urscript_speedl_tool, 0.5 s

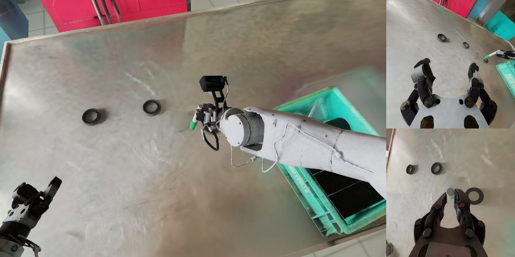R 25 644 435, -46 62 64, 89 32 33, 17. L -386 597 176, 6 30 95, 90 -43 8, 84. Camera 791, 0 87 50, 100 0 0

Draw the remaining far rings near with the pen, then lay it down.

speedl(in_tool([-0.014, -0.094, 0.043, 0.31, -0.07, 0.61]), a=5) # right
rq_move(255) # right
speedl(in_tool([-0.019, 0.042, 0.102, -0.12, -0.12, -0.66]), a=5) # left
rq_move(141) # left
